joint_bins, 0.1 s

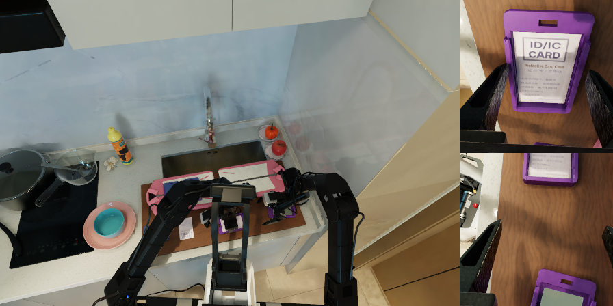R joints 16 109 -72 27 42 -90, 318 -123 68, -18 73 -66, 97 25 1, 86. L joints -54 129 -109 55 20 -155, 285 6 39, -1 0 -100, 97 24 -1, 64. Camera -104 2 1071, 57 1 -82, 4 -100 1

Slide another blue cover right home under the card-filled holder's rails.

128 128 128 128 128 128 237 128 127 128 129 128 127 176
